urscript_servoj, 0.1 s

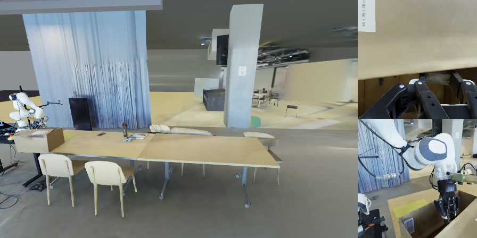R joints -36 7 19 -127 -32 127 -100, 476 -241 280, -16 -38 -91, -96 -18 24, 37. Camera 2949 -2300 1130, -14 95 -27, 99 14 0
servoj([-0.6314, 0.1227, 0.3231, -2.2116, -0.5616, 2.2136, -1.7510])
rq_move(147)

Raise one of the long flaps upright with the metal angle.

servoj([-0.6747, 0.0329, 0.3110, -2.1660, -0.4643, 2.1261, -1.9122])
rq_move(254)
